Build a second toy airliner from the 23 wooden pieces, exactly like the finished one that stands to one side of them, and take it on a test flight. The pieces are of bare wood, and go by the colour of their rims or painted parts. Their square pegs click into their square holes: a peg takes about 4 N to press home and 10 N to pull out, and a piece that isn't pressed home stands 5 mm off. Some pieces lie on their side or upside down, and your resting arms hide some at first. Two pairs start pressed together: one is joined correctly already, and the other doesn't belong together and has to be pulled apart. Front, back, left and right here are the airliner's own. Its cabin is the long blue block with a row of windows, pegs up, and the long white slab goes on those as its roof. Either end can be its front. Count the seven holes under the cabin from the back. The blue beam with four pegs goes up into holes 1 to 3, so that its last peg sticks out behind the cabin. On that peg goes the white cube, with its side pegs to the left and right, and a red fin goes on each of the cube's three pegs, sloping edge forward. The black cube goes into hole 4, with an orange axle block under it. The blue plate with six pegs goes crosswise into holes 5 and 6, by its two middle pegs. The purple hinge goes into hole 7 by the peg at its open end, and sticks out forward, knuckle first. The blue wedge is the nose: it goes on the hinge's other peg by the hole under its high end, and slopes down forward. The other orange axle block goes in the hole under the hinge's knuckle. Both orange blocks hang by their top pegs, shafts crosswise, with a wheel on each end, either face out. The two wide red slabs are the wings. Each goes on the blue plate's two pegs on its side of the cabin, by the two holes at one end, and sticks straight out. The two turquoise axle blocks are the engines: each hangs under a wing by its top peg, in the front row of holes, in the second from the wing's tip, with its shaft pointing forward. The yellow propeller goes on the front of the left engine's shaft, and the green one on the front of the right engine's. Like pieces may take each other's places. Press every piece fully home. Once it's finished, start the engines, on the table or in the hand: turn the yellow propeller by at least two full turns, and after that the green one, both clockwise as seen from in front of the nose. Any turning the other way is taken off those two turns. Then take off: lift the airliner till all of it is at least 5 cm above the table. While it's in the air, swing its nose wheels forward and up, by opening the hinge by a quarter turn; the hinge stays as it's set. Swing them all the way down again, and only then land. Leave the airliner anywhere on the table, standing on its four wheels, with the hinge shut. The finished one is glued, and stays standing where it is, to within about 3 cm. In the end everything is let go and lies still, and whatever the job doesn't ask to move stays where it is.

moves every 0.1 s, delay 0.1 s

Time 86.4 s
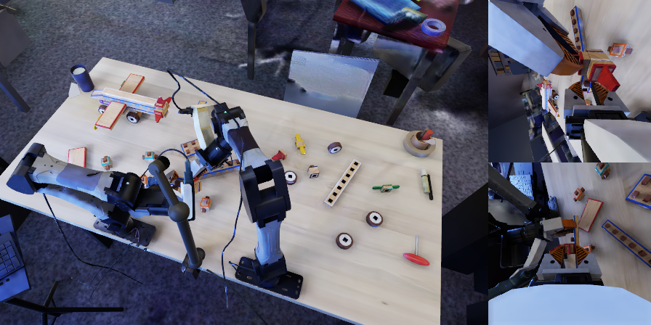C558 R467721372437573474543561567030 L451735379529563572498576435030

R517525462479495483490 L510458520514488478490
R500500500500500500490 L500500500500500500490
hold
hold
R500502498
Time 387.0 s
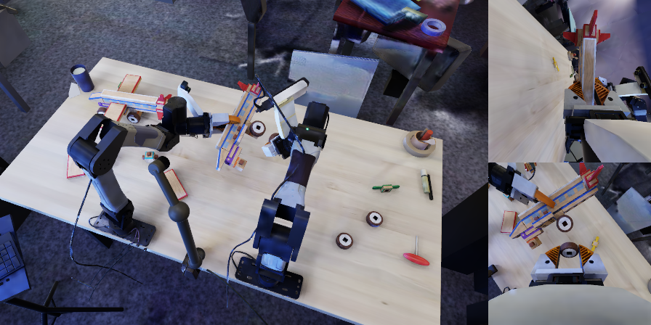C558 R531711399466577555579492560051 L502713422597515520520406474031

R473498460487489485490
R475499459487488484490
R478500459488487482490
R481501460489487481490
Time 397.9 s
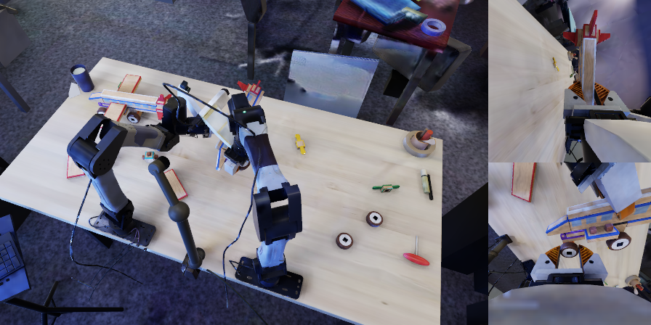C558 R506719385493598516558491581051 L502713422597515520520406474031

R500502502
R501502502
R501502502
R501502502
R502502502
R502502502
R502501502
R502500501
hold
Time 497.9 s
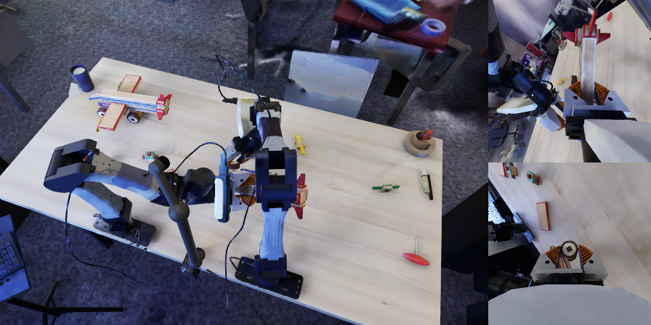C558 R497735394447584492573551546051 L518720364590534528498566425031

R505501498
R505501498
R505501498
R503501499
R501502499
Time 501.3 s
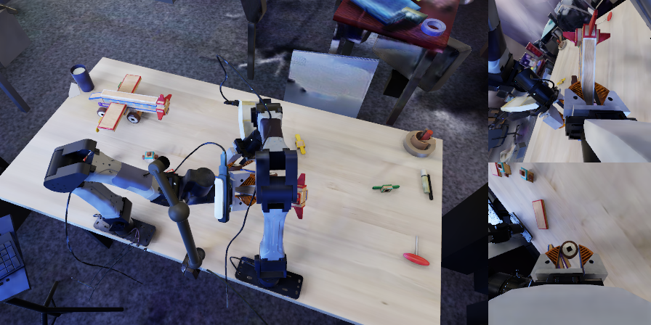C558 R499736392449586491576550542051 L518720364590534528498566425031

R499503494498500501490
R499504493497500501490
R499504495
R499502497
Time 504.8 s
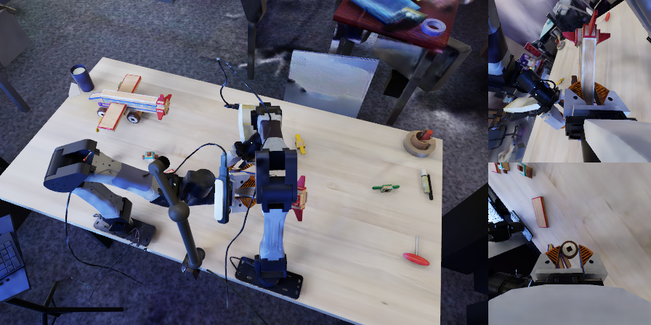C558 R499738389448585488575552541051 L518721363590535526497565424031

R502500495499499498490 L502490507503499497490
R502499495499499497490 L503488508504498497490
R502500493499498496490 L503486509504498496490
R503501490498497495490 L503483511505497495490
R503501489498497495490 L503482511506497495490
R503501487499498495490 L503480513506497495490
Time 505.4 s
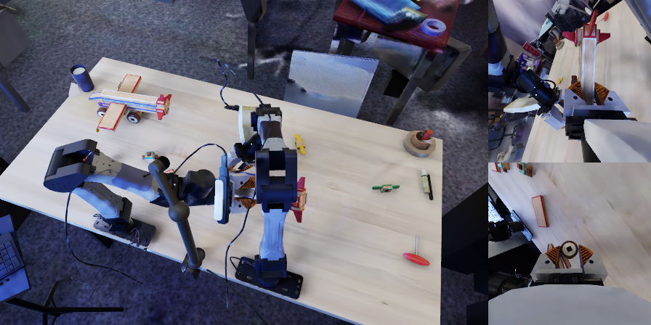C558 R499739389448584488575552541051 L518722362590536526496565424031

R504502485499499496490 L504477515507496494490
R504501485500500496490 L504476515507496494490
R505500485498501497490 L504473517509495493490
R506501483493503498490 L504470518510495492490
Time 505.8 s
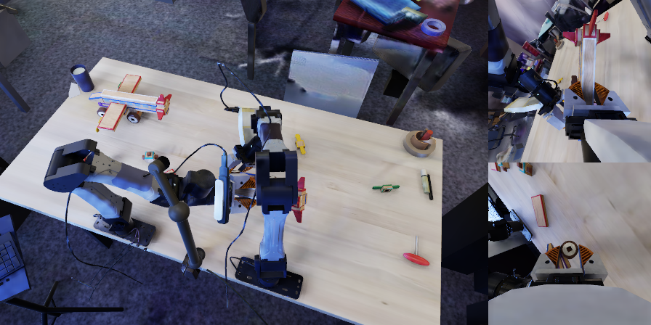C558 R498740388447584489575552542051 L518722362590536526496565424031

R506501482491503498490 L504469519510495492490
R506502480488501496490 L504467521511494491490
R506504477484500495490 L504465522511493490490
R506504476483499495490 L504464523511493490490
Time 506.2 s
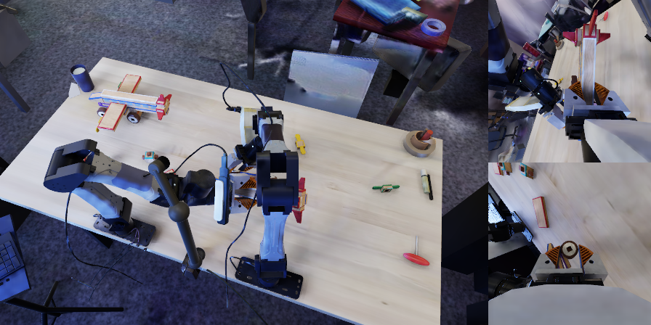C558 R499739388446583490575553540051 L518722362590536526495566425031

R505504476484497493490 L504464523510493490490
R505504475486495491490 L504464523510493490490
R505504473488494490490 L504461524511492489490
R506504470491493489490 L504459526512491489490
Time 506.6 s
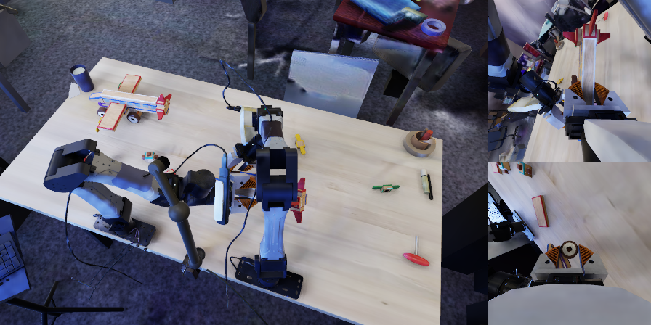C558 R499739389446583486575555538051 L518722362590536526495566425031

R506504469491494490490 L504458527512491489490
R507504467492496491490 L504455528513491488490
R508504465492498492490 L504453530514490488490
R508504465491498493490 L504452530515490487490
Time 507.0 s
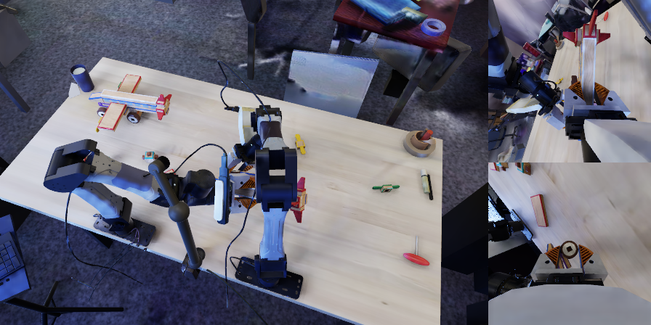C558 R499740388448584487575553540051 L518722362590536526496565424031

R509505463487500494490 L504449532516490487490
R509506461483501495490 L503447533516489486490
R509506460481502495490 L503446534517489486490
R509507458478500493490 L503443535518488486490
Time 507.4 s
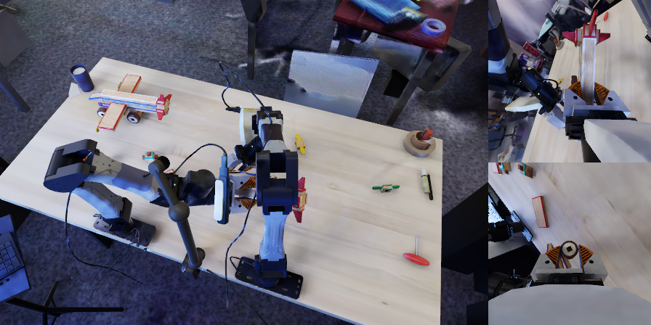C558 R499740388446584490575553540051 L518722362590536526496565424031

R509507456475498492490 L503441537518487485490
R510508455473498491490 L503440538518487485490
R509508454474495490490 L503440538518487485490
R509508454475493488490 L503440538518487485490
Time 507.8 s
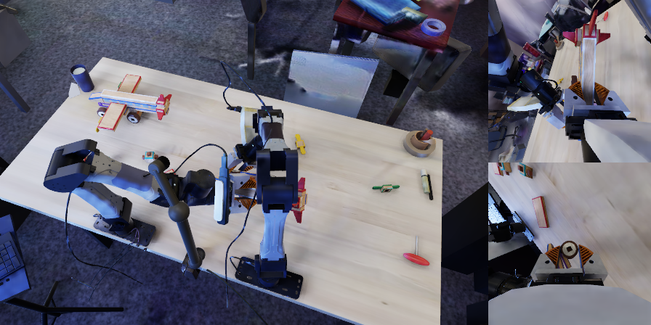C558 R499740389446583488575555538051 L518722362590536526495566425031

R509507451478492487490 L502437539519486484490
R509507451479492487490 L502437539518486484490
R510507452480493488490 L502437539518486484490
R509507452480494489490 L502438539519486484490
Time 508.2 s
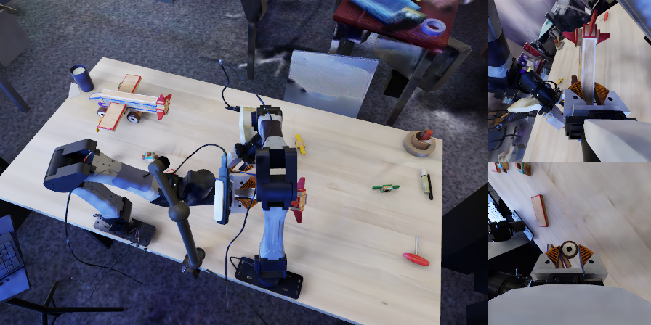C558 R499740389447583485575554538051 L518722362590536526496565425031

R509506452480494489490 L502438539519486484490
R509507452479494489490 L502438539519486484490
R509507452480494489490 L502437539519486484490
R509507452480494489490 L502438539519486484490
R509507452480494489490 L502438539519487484490
R510507452479494489490 L502438539519486484490
R510507452480494489490 L502438539519486484490
R509506452480494489490 L502438539519486484490
R509506452480494489490 L502438539519486484490
R509507452479494489490 L502438539519486484490
R500500500500500500490 L500500500500500500490
hold
L500498502
R501501498 L500498502
R501499501 L500498502
R501497503 L500498502
R501496504 L500498502
R500495506501500499490 L500498502
R500494509503500500490 L500498502
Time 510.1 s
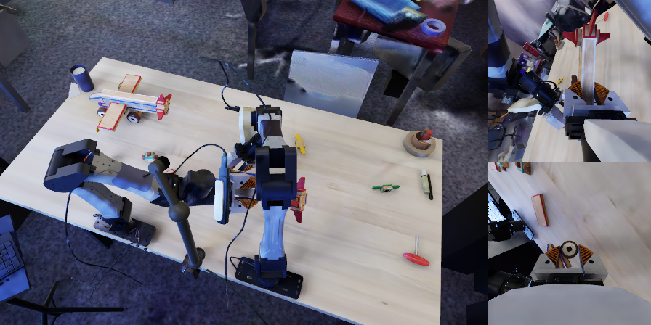C558 R498740389447583484574555538051 L518722362590536526496565424031

R500493511505500500490 L500498502
R499492514506501501490 L500498502
R499492516507501501490 L500498502
R498491518508501501490 L500498502
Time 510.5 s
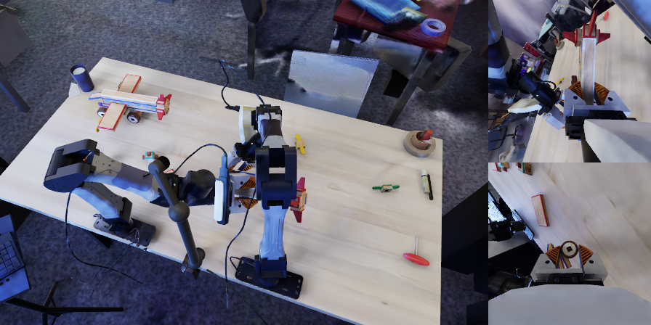C558 R498739389447583484574555538051 L518722362590536526496566425031

R498490520510501502490 L500498501
R498489522511501502490
R498489521510501502490
R499490521510501501490
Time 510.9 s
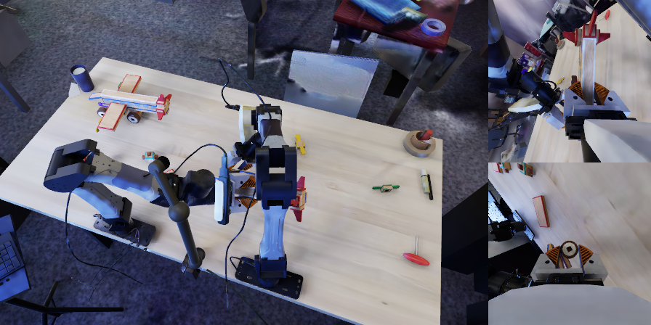C558 R498739389446583485574555539051 L518722363590535527496567425031

R499490520510501501490 L501499499
R499490520509501501490 L501499498
R499490520509501501490 L501499498
R499490519509501501490 L501499498
R499492517508501501490 L501500497
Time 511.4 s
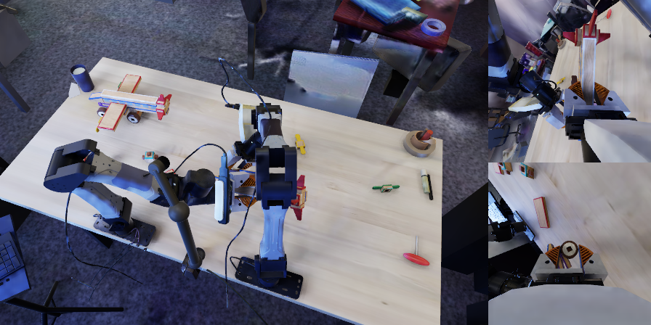C558 R498738391446583486574555539051 L518721364589535528497567426031

R499494515507501501490 L501501494
R499495513507501501490 L501502493498502501490
R499496511506501501490 L500502495
R500500500500500500490 L500503495
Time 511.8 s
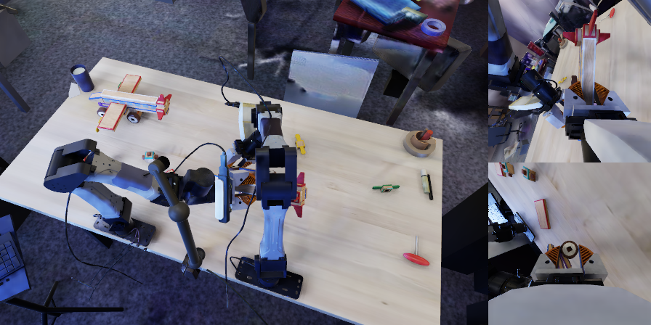C558 R498738392445583488574554540051 L518721365589534530499568427031

L500503495
L500503495
L500503495
R503501497499500499490 L496510499498500504490
R506501495498500497490 L492518503499498507490
R509499490496500497490 L490523506499497509490
R511496485495500497490 L487528508500496511490
R511497486496500497490 L488527508500496511490
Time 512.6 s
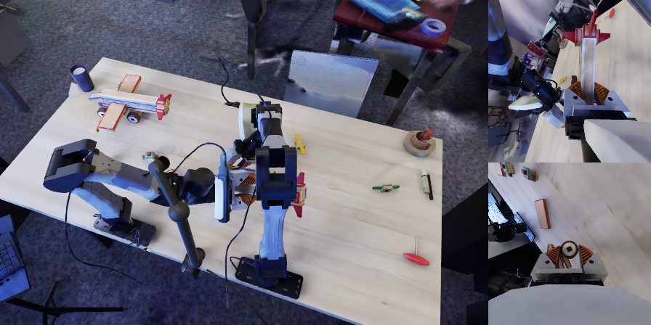C558 R498738391445583487573555540051 L517720365589534530499568426031

R511497487496500497490 L488527508500496510490
R511497487496500497490 L488526508500496510490
R510497487496500497490 L488526508500496510490
R509497490497500498490 L491521506500497508490
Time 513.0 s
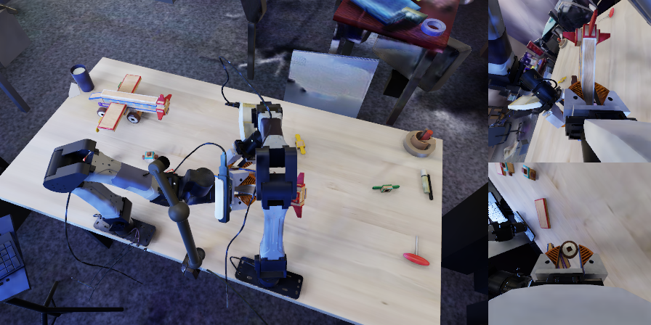C558 R498738391445583487573555541051 L517721365589534530498568426031

R508497492498500498490 L493518504500498507490
R506497494 L495514502499499505490
R505497495 L496512501499499504490
R504497497500501499490 L497510501499499503490
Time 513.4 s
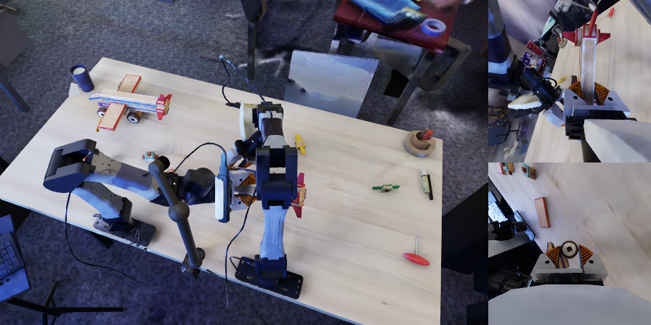C558 R498737391445583487573555540051 L517721365589535529498567426031

R504497498 L498507500499500502490
R503497499 L499505498
R502497500501500500490 L500503497499501501490
R502497500 L500503497
R502497500 L500503497
R502497500 L500503497
R502497500 L500503497
R502497500 L500503497
R502497500 L500502497
R502497500 L500503498
R502498500 L500503498
R501498501 L500503499
L500504499
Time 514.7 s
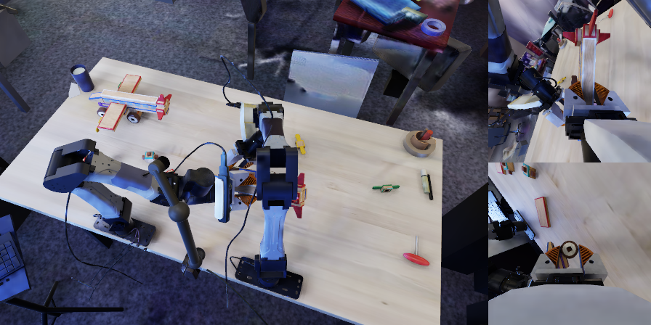C558 R499737390445583487573555541051 L517721365589534529498567426031

L499504499
L499504499
L499504499
L499504499
L499504499
L499504499
L499504499
L499504499
L499504499
L499504500
L499504500
L499504500
L499504500
L499504500
L499504500
L499504500
L501490505500498496490
L503477510501496491490
R500500500500500500522 L505464514502494487490
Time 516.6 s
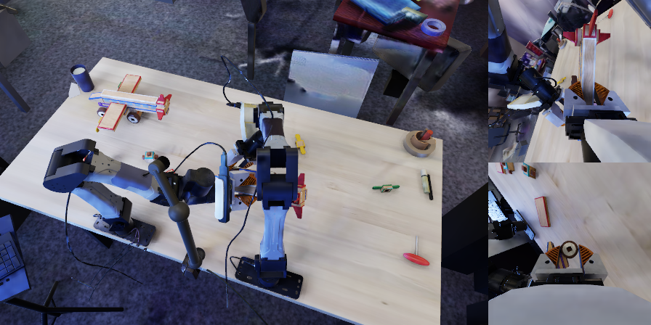C558 R499737390445583486573555541051 L517721364589535529498567426031

R500500500500500500522 L506451519503492483490
R505492501500500500519 L508453516501495488490
R511489498 L511452513502499493490
R516485497498497499500 L511459510500503498490
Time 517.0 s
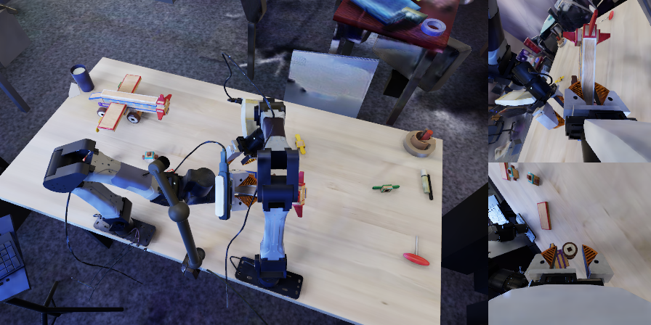C558 R500733393444583493573553542071 L517721364589537528499562422031

R518481496500496498500 L511465509498505501490
R519489499501496494500 L505476510496505504490
R519498502501497491500 L500487509494505508490
R525513499496501489500 L496493508492505510490
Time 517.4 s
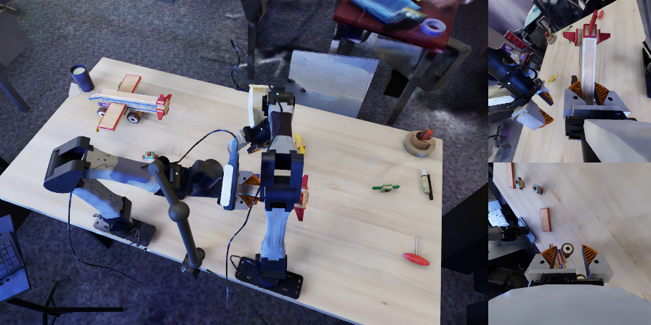C558 R505724398445583500574549546071 L518721362585550518488552415031

R531525496492505488500 L495497508490504511490
R535535491487508490500 L493498508489503510490
R535541488485510491500 L491501509488502511490
R524539486485507493500 L488500509488501511490
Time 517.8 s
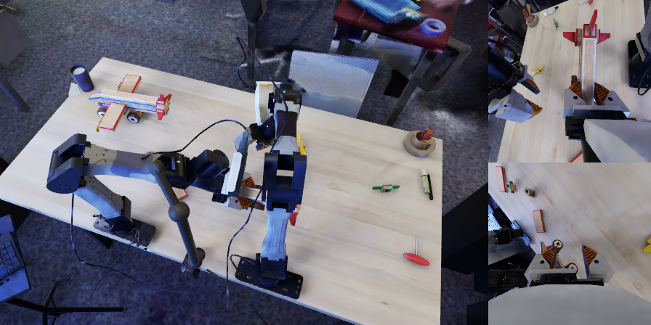C558 R512724400450587505580544541071 L513727362574567506479532408031

R514536486487503494500 L487498510487500511490
R507529488489500495500 L487495511487498510490
R504527489490499496500 L485495511486497510490
R504527488490498496500 L484495513486495510490
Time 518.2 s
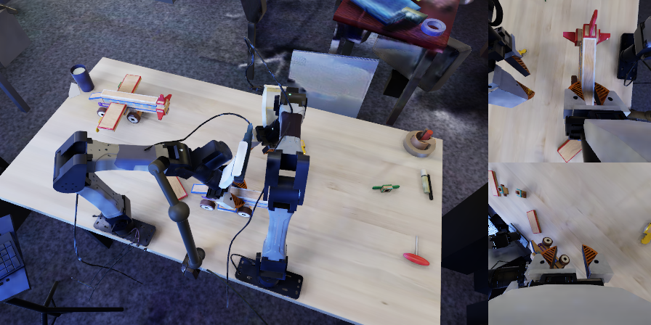C558 R516726399452588505583543535071 L506731362561579495480509402031

R504527488490498496500 L482496514486493510490
R503524489491498497500 L481495515486491510490
R502518492493498498500 L481494516487490510490
R501509495496499499500 L481494519488489510490
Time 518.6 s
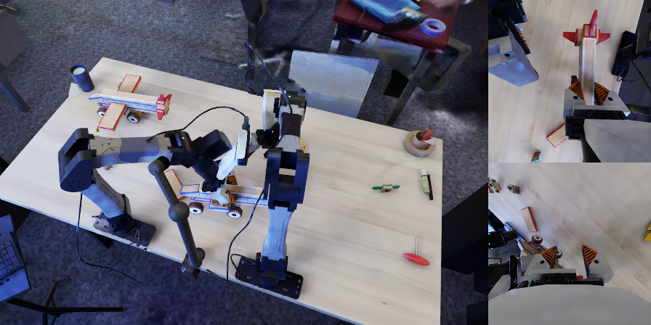C558 R517732398455589499584543532071 L499732365550585487494489401031

R500502498 L481494521489487510490
R499499498 L480494524490485510490
R499499498 L479495526491484510490
R498498498 L479495530494483510490
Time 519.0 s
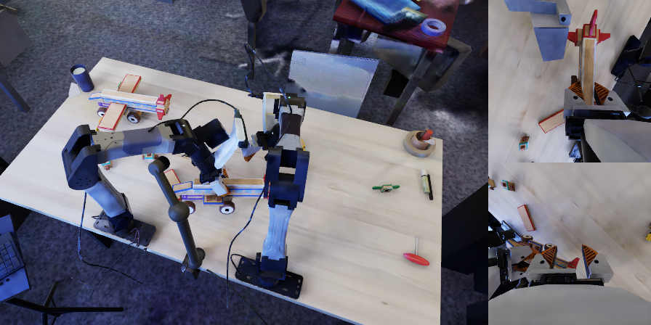C558 R518733397456590497585543532071 L493732371542589485515477404031

R498498498 L479496533495482510490
R499498499 L479497537499481509490
L479499542502480510490
L478499545505480510490
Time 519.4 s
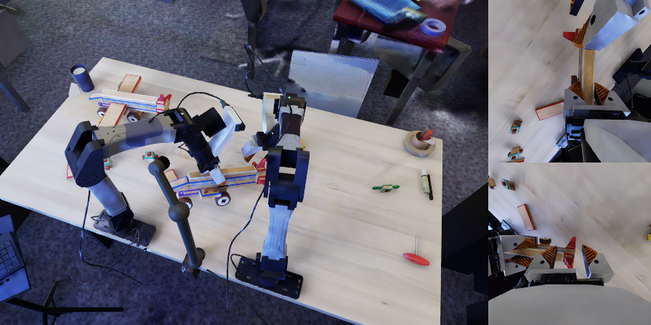C558 R518733397456590497585543532071 L488731380537592487539472412031

L479499547506480509490
L479498549508481508490
L479498550510481508490
L480497551512482508490
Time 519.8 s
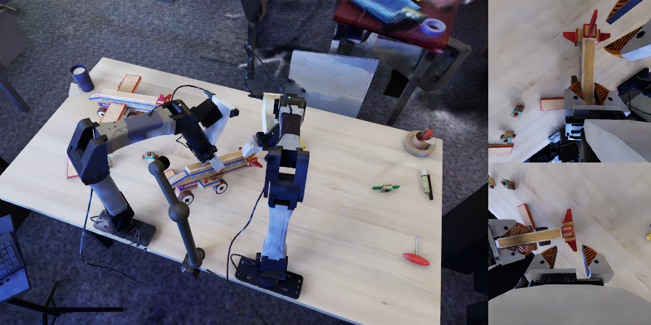C558 R518733397456589496584543532071 L484731391532595498561478424031

L481496552513482507490
L482495554514482506490
L483493556516481505490
L484491558517481504490
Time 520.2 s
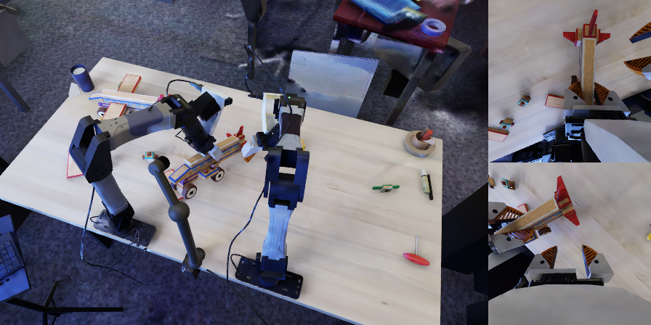C558 R518733397456589496584543532071 L480732402525596510577486438031

L484488559518481504490
L485486560519481503490
L485484562521480502490
L485483562522480501490
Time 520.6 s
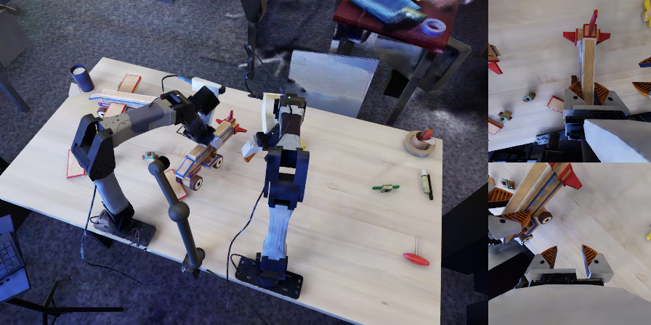C558 R518733397456589496584543532071 L478731414520595525589492455031

L485482562522480501490
L487483551519486502490
L488483550519486501490
L489482547519487501490
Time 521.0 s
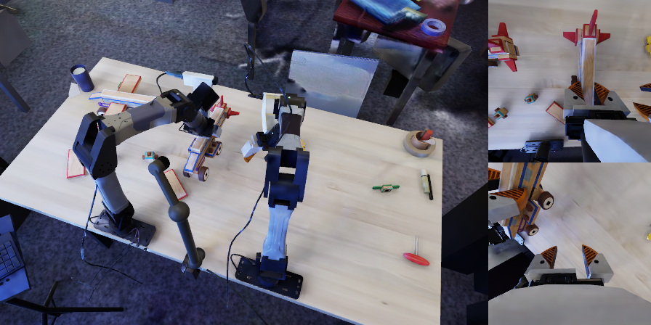C558 R518733397456589497584543532071 L476730424516591538596495472031

L489482548519487500490
L488484542517490502490
L487490537514493503490
L487495532513496504490
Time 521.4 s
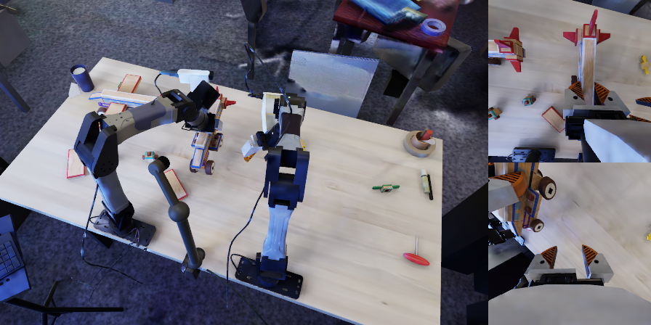C558 R518733397455589497584543532071 L476728430515587547598493483031

L487499529512497505490
L486502527511497506490
L485503526510497506490
L485503526511497506490
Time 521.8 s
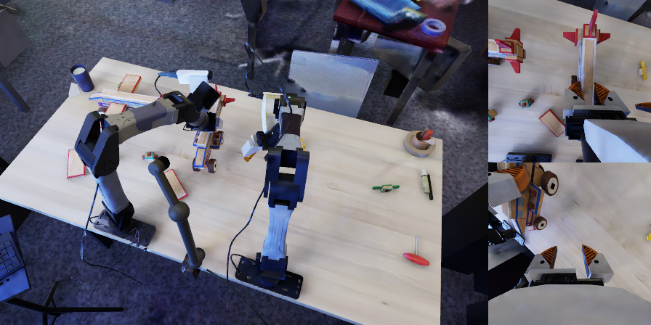C558 R518733397455589497584543532071 L477730432515586549599491486031

L485502526511498506490
L485498525511498506490
L486494525510499506490
L486492524510499506490
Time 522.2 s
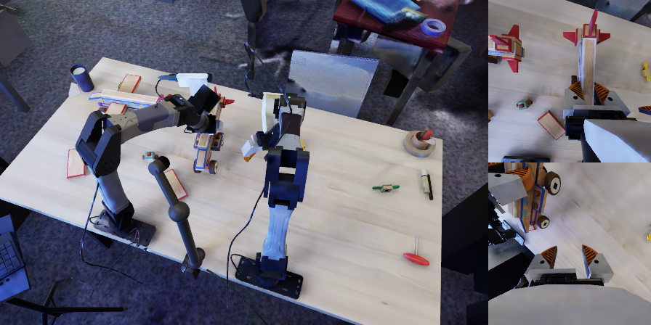C558 R518733397455589497584543532071 L476733432514585550599491487031

L485492524510499507490
L485493523510499507490
L486493520509500507490
L490495515507501506490
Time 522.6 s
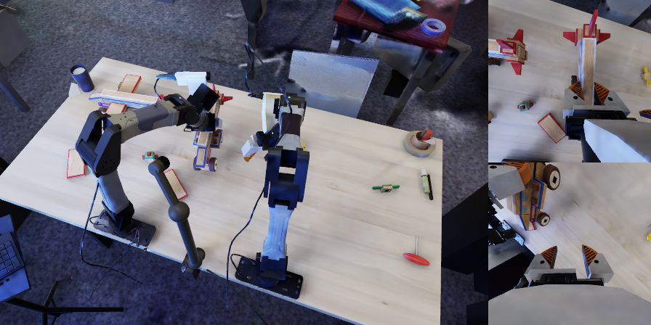C558 R518733397455589497584543532071 L475732436513583554599492489031

L494497508504501505490
L497499503502501504490
hold
hold
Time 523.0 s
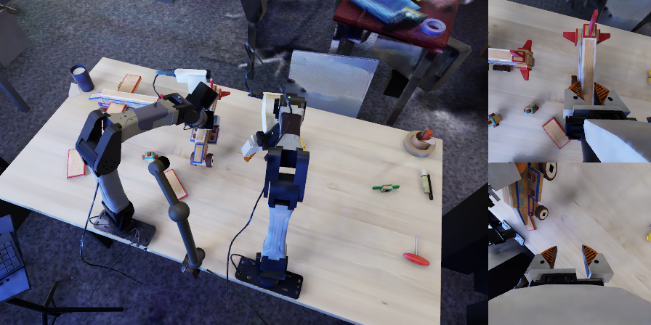C558 R518733397455589497584543532071 L473731439509581558599497488031

L501499498
L501499498
L501499498
hold
L500504497499500500490
L499509495498500500490
L499513494497501501490
L498516493496501501490
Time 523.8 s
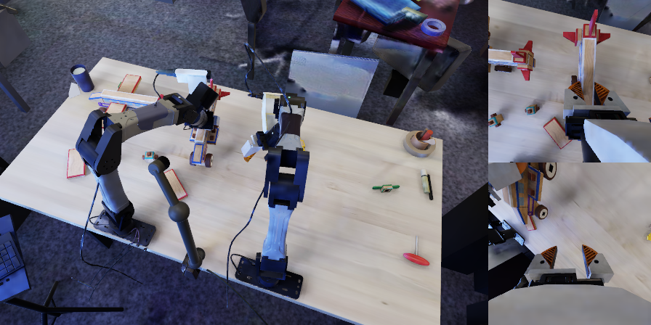C558 R518733397455589497584543532071 L472731439508581557599498488031

L499516494496501501490
L500515494496501500490
L501515494496501500490
L502515494496501500490
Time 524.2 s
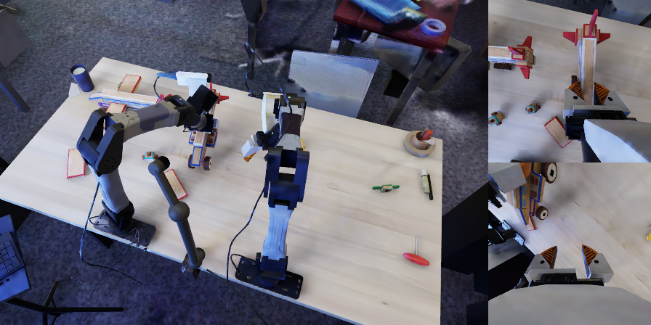C558 R518733397455589497584543532071 L471734438507583556599500488031

L503513494497501499490
L503511495497501499490
L503508495498501498490
L503506496498501498490
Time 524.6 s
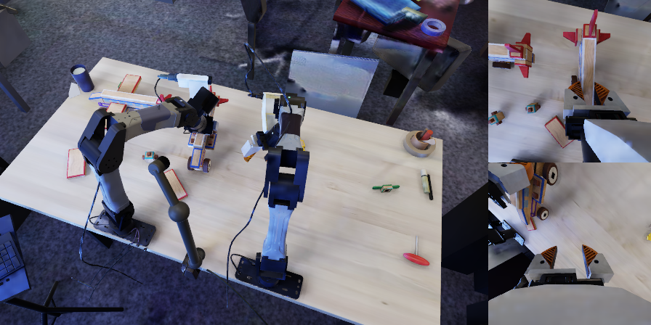C558 R518733397455589497584543532071 L471737437506584555599501488031

L503506496498501498490
L503505496498501498490
L503504496
L502503497
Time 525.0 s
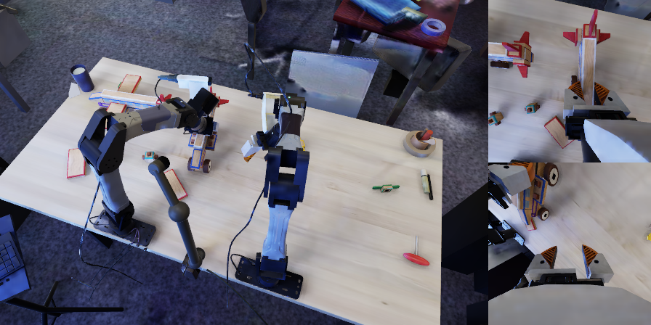C558 R518733397455589497584543532071 L471738437506584554599500488031

L502501498
hold
hold
hold
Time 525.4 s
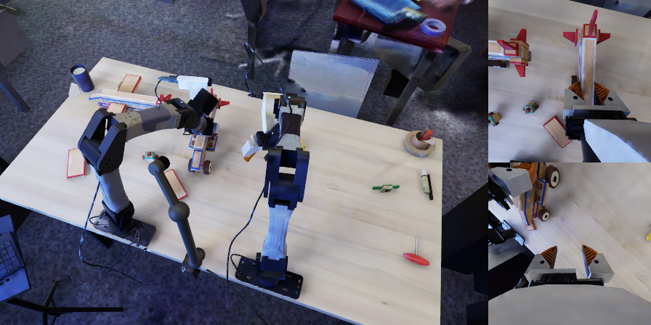C558 R518733397455589497584543532071 L471738436507585553599499487031

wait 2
L500499500500500500521
L500499500500500500521
L500499500500500500519
L497502497
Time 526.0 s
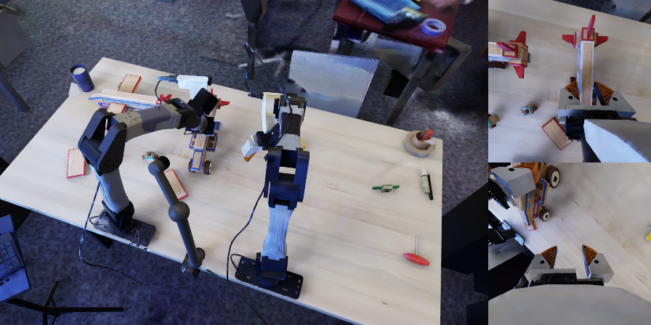C558 R518733397455589497584543532071 L473738437509583555599497488050

L495503495498500503500
L495503495498500503500
L495494489497500502500
L495485485
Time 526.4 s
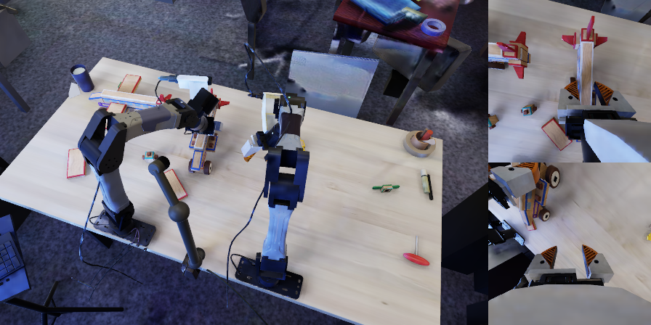C558 R518733397455589497584543532071 L472738437509584554599498488050

L495473480
L495466478
L486465476498496501500
L478468474496491501500
